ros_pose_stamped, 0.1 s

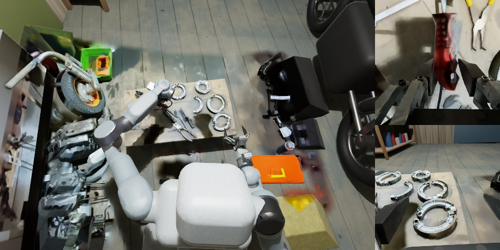R 422 -199 163, 96 16 -24, 17 -99 1, 101. L 598 244 57, 15 16 -98, 89 -45 7, 35. Camera 39 56 1208, 34 1 -94, 4 -100 0
right_pose: {position: {x: 0.4219, y: -0.1995, z: 0.1629}, orientation: {x: -0.786, y: -0.068, z: -0.613, w: 0.050}}
right_gripper: {position: 0.1014}
left_pose: {position: {x: 0.5978, y: 0.2439, z: 0.0566}, orientation: {x: -0.846, y: -0.522, z: -0.108, w: 0.027}}
left_gripper: {position: 0.0352}

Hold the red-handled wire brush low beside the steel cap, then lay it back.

left_pose: {position: {x: 0.5874, y: 0.2067, z: 0.0598}, orientation: {x: -0.850, y: -0.515, z: -0.107, w: 0.026}}
left_gripper: {position: 0.0000}
